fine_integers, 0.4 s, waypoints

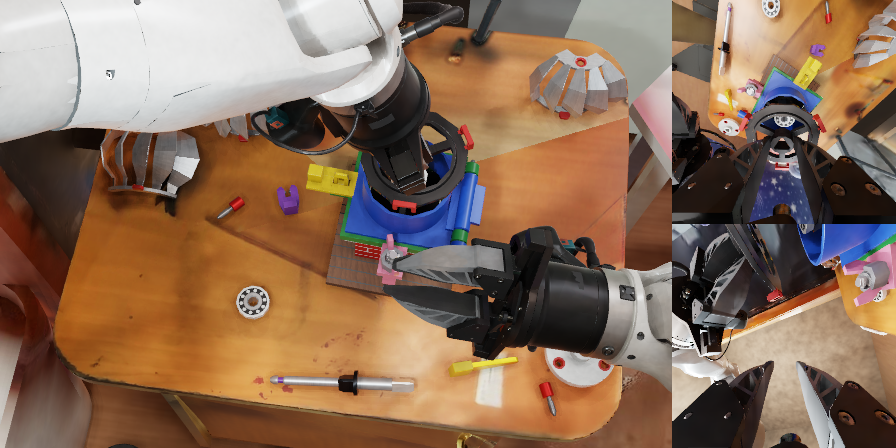R 345 -46 205, 15 97 17, -35 21 -91, 30. L 471 -57 198, 9 -31 -95, 96 29 0, 27. Camera 95 19 924, 39 -1 -92, -2 -100 0
34506,-4566,20525,-13504,3802,1960,3019,47099,-5674,19783,17067,23049,-2864,2663

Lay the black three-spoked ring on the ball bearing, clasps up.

34503,-4566,20524,-13508,3801,1955,3070,47189,-5617,18899,17204,23274,-2703,0
